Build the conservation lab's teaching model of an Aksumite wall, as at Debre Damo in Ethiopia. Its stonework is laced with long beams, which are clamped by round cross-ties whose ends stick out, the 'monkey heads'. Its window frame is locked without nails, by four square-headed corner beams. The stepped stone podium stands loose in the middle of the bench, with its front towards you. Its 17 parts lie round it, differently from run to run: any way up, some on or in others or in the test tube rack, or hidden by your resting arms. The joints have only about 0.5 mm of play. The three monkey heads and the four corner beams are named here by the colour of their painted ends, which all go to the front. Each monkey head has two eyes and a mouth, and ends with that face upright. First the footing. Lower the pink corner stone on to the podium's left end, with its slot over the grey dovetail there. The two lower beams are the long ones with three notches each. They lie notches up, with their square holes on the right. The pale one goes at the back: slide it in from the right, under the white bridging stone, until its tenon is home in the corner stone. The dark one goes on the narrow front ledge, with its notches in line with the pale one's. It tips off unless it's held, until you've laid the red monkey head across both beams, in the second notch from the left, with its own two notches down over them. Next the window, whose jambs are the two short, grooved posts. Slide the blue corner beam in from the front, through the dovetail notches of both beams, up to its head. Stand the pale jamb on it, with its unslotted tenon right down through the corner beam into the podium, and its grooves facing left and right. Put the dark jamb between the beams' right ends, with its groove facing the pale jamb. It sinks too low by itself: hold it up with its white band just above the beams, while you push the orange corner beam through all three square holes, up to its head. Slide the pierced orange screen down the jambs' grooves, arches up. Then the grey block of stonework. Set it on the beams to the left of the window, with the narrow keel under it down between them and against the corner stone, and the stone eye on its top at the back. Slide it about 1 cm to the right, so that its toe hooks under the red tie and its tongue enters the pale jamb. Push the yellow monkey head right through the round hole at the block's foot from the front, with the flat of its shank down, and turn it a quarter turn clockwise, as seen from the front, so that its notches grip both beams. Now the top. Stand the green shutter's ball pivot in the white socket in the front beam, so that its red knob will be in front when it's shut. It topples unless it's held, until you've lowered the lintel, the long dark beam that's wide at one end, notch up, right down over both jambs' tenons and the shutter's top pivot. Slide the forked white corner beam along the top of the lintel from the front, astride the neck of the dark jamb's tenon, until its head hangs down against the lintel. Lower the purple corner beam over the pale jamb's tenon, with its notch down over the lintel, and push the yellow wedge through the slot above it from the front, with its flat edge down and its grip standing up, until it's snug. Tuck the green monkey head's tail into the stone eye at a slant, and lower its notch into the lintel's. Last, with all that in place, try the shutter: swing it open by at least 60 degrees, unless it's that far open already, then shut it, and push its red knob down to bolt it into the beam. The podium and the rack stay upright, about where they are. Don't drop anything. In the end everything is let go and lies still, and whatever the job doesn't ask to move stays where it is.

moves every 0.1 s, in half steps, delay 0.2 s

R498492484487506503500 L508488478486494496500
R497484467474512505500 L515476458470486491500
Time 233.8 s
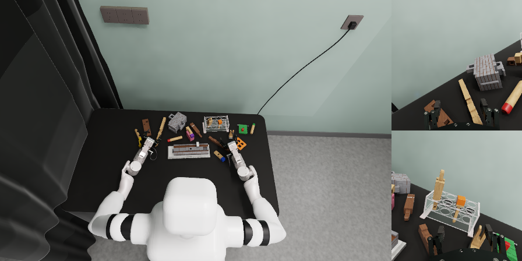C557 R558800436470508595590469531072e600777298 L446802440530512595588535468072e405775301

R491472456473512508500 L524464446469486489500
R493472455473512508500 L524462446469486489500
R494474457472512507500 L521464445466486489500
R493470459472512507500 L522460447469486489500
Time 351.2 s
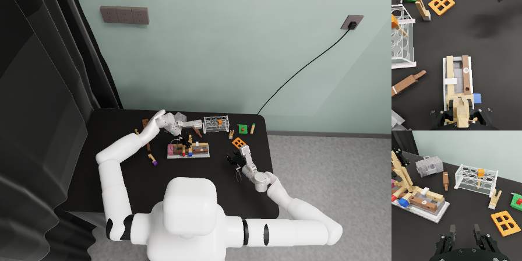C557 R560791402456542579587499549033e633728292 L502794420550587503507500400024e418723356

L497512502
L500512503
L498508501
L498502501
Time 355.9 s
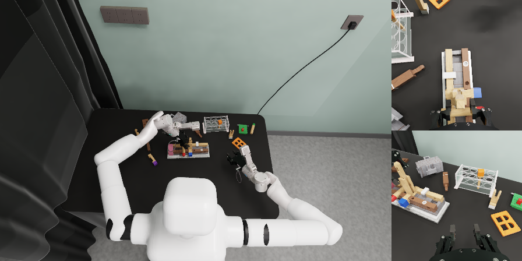C557 R560791402456542579587499549033e633728292 L499795419549587503506500400034e417724356

hold
hold
R492504529503496495493 L482496496503490495500
R483508556506490488493 L463496491505482491500
R479504573507488487495 L450502486506480488500
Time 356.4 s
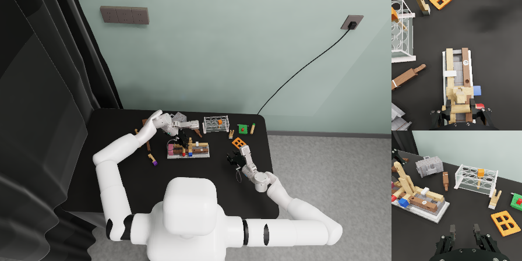C557 R560791403456543579587498549032e632729292 L498794419550587505508501400034e414723354

R486498554507492492500 L467502488504488492500
R488500556507496492500 L467502488504488492500
R488508566504496486500 L463498488504482489500
R481510573502494486500 L450502486506480488500
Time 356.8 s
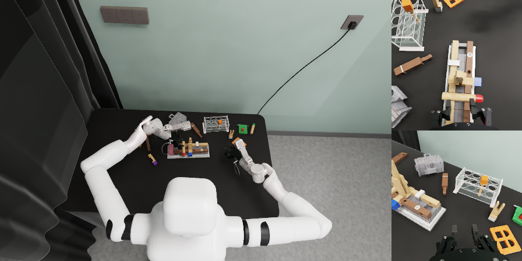C557 R557793414454544578583489555026e629738299 L490793418554583514519504402034e403726347

R487504551501496492500 L467502488504488492500
R487506551499498493500 L469502486504488492500
R487516561496500488500 L463498488507482489500
R482516570496500488500 L450502486506480488500
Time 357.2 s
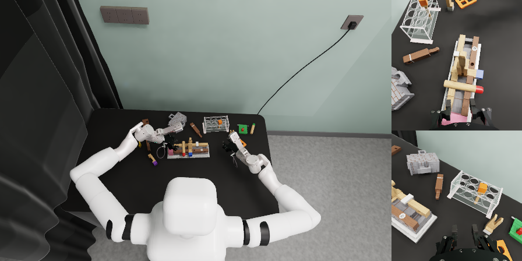C557 R555795426456547576580481557026e623746309 L482792416558578525532507405034e392729338

R486508550499500493500 L467502488504488492500
R482514548492502493500 L467502490504486492500
R475528553484504490500 L463498488506482488500
R466524563484504490500 L450502486506480488500
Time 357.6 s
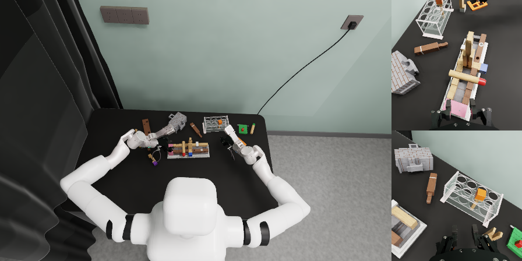C557 R552799437461554575579478557026e616750320 L475792414560572535543508410034e385730328

R475514543491502495500 L467504488503488495500
R465518530485504497500 L464502487504486492500
R454534526475506494500 L453496486507480487500
R444526526478504497500 L448504485507478489500
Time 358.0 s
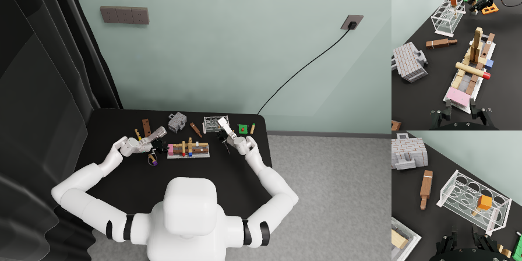C557 R547804446466563570579480557026e608751330 L467792412560567544553508416034e381730320

R443522515478502497500 L451504483507480489500
R438526503473504498500 L451502483507478487500
R436522500476502499500 L448504485506478488500
R435518492479502499500 L452504482504482489500
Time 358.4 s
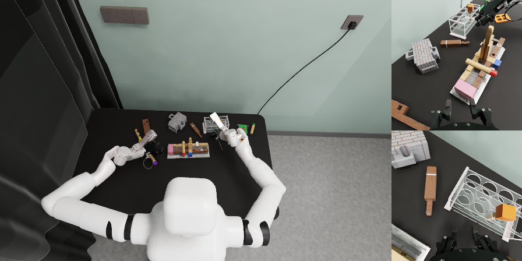C557 R537810448470575558581488557026e596751340 L458791410558558557566507425034e376728310

R440518486479502499500 L455504485504482489500
R442514485480502500500 L459506487504484492500
R454510487484502500500 L467506488502486493500
R472504494493500501500 L483504491502492496500
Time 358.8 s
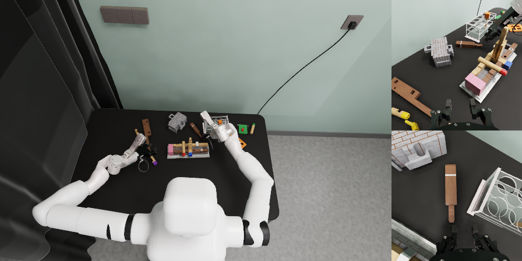C557 R525815446471584546582497557026e584750347 L448790408554551567576505435034e373725302

R490498500 L483504491502492496500
L478502492502490493500
L475504491502490493500
L481504492502492496500
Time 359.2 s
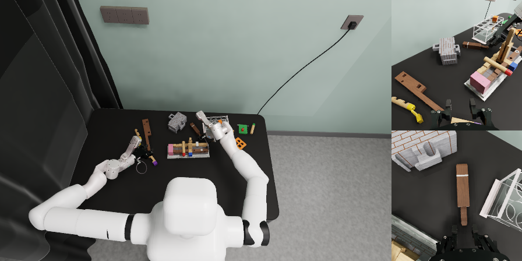C557 R521816444471586541582500557026e579750349 L443790407551547572581502442034e373723298

L484504492502494496500
Re502486506 L485502494502494496500
Re503484508 L482504494500494497500
R505500503 L485502494500494497500
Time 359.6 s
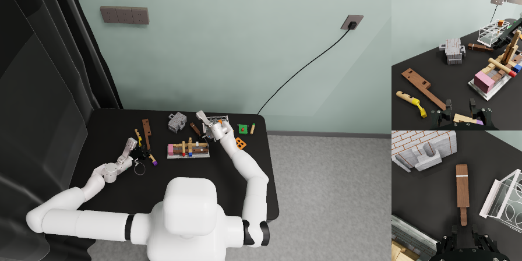C557 R520815444470586541582501557026e579749349 L439790406548544576584501446034e372721296

L489502496
L495502497
hold
hold
